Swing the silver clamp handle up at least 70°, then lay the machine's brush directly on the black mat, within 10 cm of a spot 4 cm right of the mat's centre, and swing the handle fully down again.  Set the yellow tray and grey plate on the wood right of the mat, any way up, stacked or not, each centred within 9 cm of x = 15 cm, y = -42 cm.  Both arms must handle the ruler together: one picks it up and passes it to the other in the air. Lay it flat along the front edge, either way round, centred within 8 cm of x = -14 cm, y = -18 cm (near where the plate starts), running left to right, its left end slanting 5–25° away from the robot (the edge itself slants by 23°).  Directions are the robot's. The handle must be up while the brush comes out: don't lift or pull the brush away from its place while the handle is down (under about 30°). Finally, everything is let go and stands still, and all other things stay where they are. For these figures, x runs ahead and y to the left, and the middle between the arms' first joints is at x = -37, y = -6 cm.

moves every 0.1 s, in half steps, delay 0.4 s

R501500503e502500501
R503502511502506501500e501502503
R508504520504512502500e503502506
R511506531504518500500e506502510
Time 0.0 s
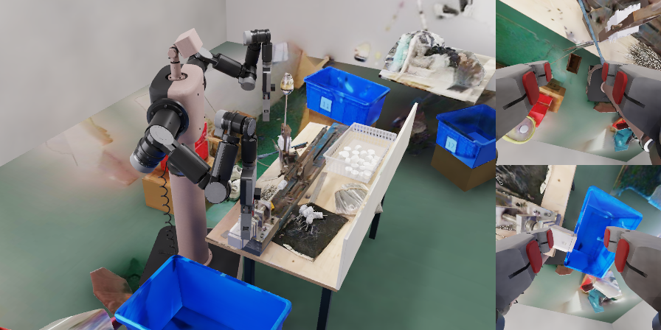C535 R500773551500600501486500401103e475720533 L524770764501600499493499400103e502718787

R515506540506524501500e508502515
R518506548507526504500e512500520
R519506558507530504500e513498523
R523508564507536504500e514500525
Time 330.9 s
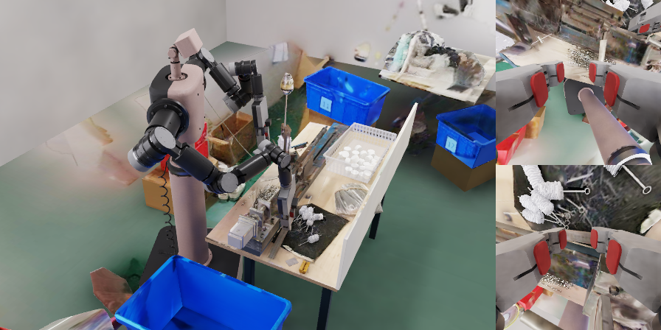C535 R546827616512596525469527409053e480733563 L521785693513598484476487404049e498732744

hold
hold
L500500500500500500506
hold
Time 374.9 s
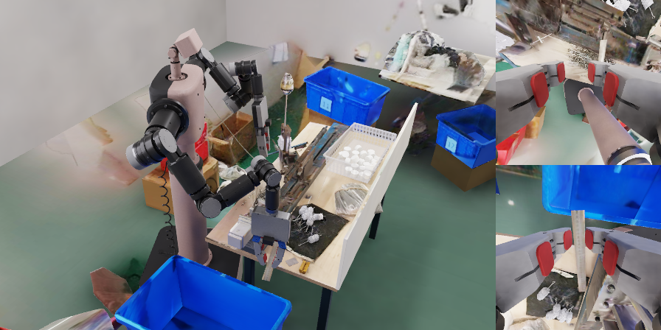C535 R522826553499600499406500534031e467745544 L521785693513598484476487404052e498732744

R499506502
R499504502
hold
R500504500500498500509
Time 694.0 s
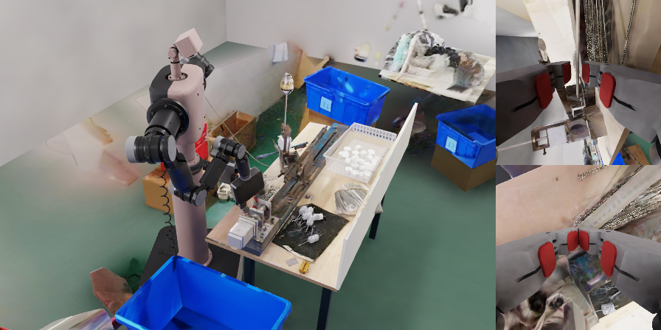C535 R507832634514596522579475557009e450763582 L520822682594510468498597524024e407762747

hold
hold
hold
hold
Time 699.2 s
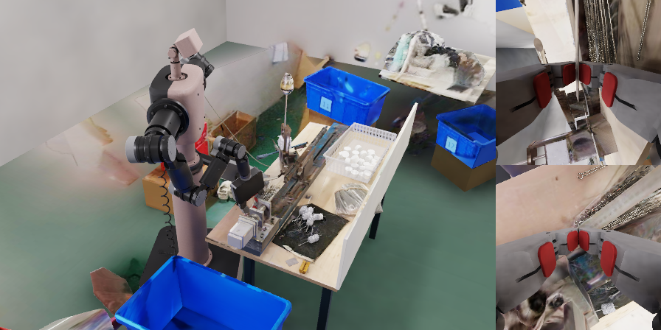C535 R507832634515596522579475556009e450763582 L526821679590512458500596528007e406763753

L502500501501500498530
L500500500501500498511
hold
L500500500502500501507
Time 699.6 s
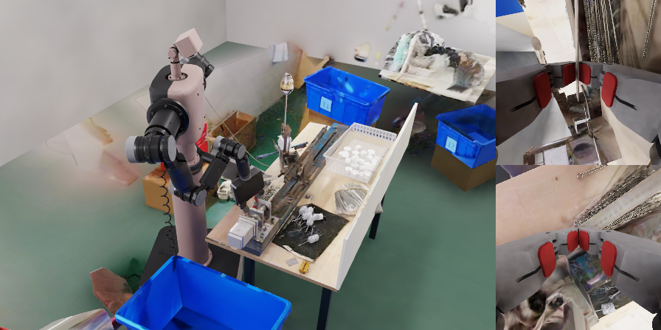C535 R507832634515596522579475556009e450763582 L527821678588513455500596528025e406763754

hold
hold
hold
hold
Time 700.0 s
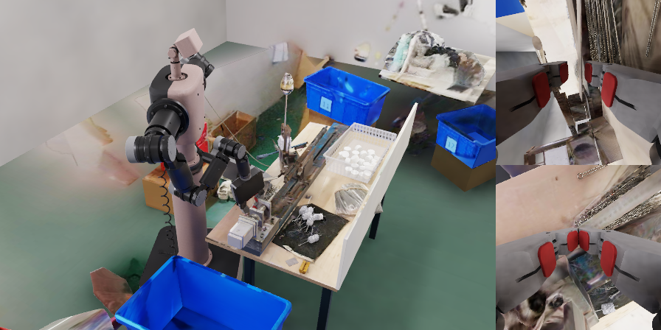C535 R507832634515596522579475556009e450763582 L527821678588513455500596528033e407764754

L500500500500500500507
hold
hold
L500500500500500500505
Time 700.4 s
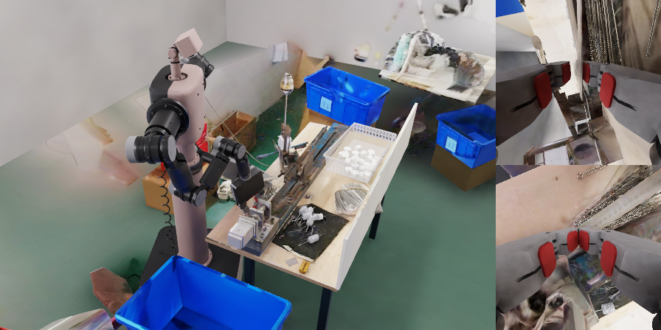C535 R507832634515596522579475556009e450763582 L527821678588513455500596528037e406763754

hold
L500500500500500500506
hold
hold
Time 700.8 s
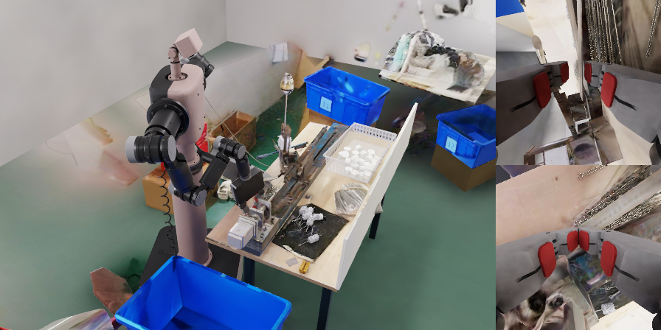C535 R507832634515596522579475556009e450763582 L527821678588513455500596528028e406763754

L500500500500500500507
hold
L500500500500500500506
hold
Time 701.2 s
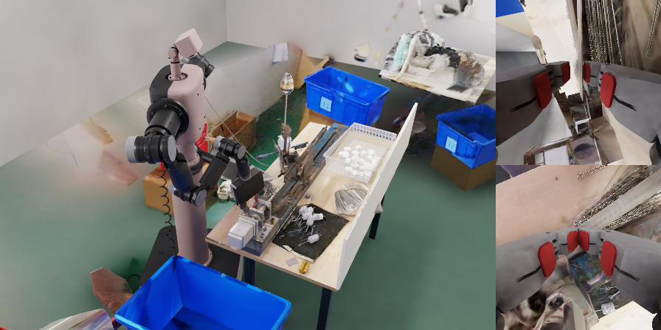C535 R507832634515596522579475556009e450763582 L527821678588513455500596528037e406763754

hold
L500500500500500500506
hold
L500500500500500500506
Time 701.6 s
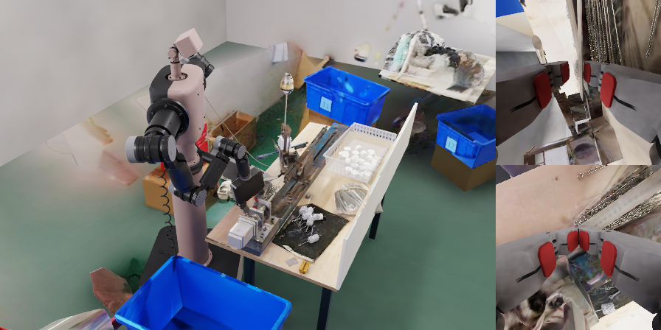C535 R507832634515596522579475556009e450763582 L527821678588513455500596528032e406763754

hold
hold
L500500500500500500508
hold
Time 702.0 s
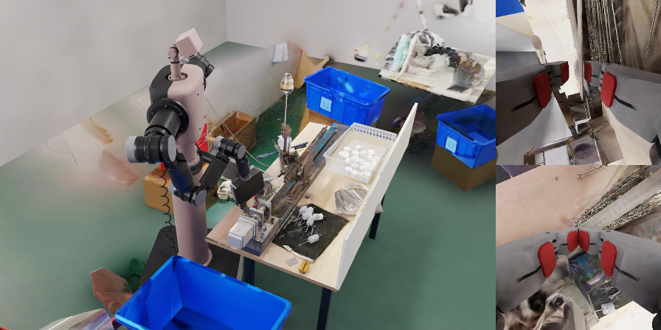C535 R507832634515596522579475556009e450763582 L527821678588513455500596528034e406763754

L500500500500500500505
hold
hold
L500500500500500500507
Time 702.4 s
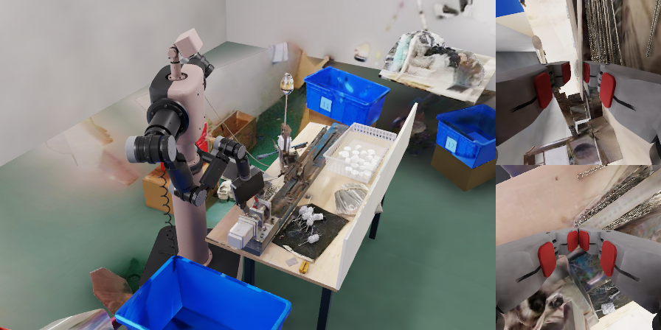C535 R507832634515596522579475556009e450763582 L527821678588513455500596528037e406763754

hold
L500500500500500500505
hold
hold
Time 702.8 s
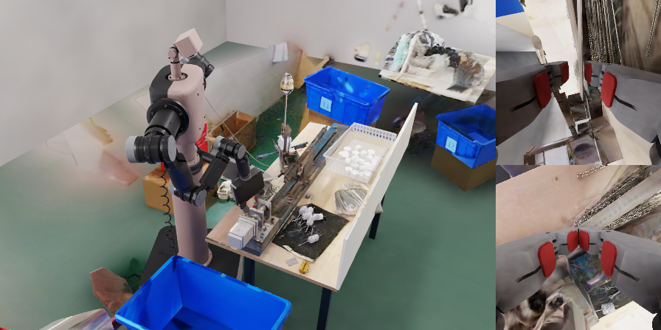C535 R507832634515596522579475556009e450763582 L527821678588513455500596528028e406763754

L500500500500500500508
hold
L500500500500500500506
hold
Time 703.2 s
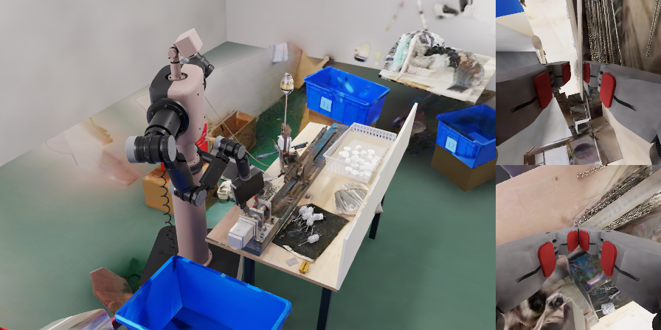C535 R507832634515596522579475556009e450763582 L527821678588513455500596528036e406763754

hold
L497500501498498499507
L494500503498494499500
L492502502500494500506
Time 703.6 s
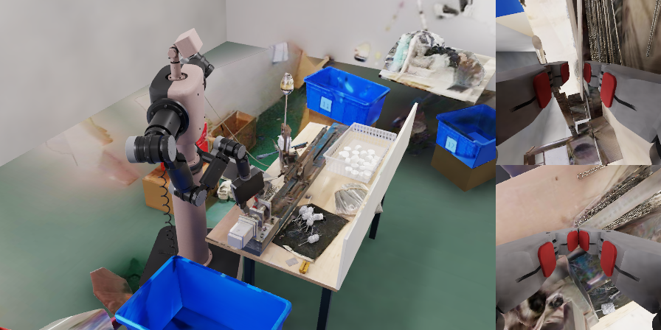C535 R507832634515596522579475556009e450763582 L527821678588513455500596528031e406763754

L495498502498494499500
L495500502
L495500502500496500507
L496500503
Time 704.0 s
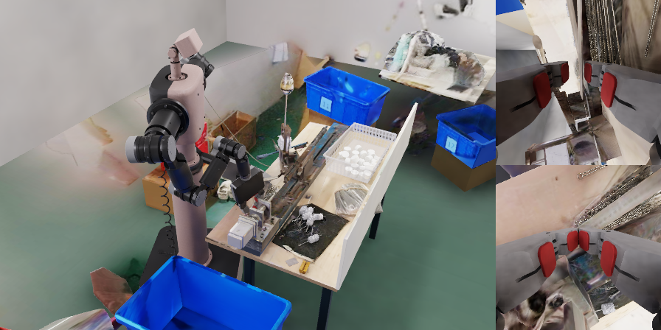C535 R507832634515596522579475556009e450763582 L527821679590512457500596528034e407763753

L496500503498496499506
L494500503
L493502501498496499500
L495500502498496499506
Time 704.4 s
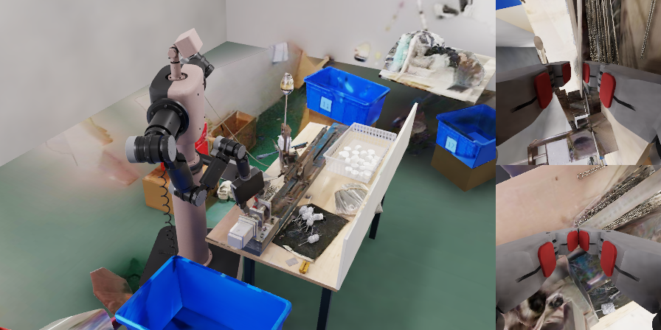C535 R507832634515596522579475556009e450763582 L526821679591512460500596527037e406763751

L497500501499496502500
L496500503500496500506
L494500503498496499500
L495500502498496499500
